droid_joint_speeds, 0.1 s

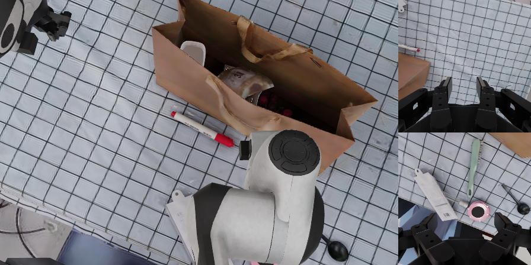R joints 12 -13 10 -148 7 125 -54, 352 -98 187, -18 -1 -98, 43 -90 -7, 85. L joints -4 -16 15 -127 5 112 131, 460 352 343, 0 0 -100, -21 98 0, 38. Camera 235 -37 1350, 17 8 -98, 41 -91 0

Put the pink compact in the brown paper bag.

[-0.03, 0.03, -0.09, -0.31, -0.03, 0.30, -0.36, 0.00, 0.00, 0.00, 0.00, 0.00, 0.00, 0.00, 0.00, 0.55]
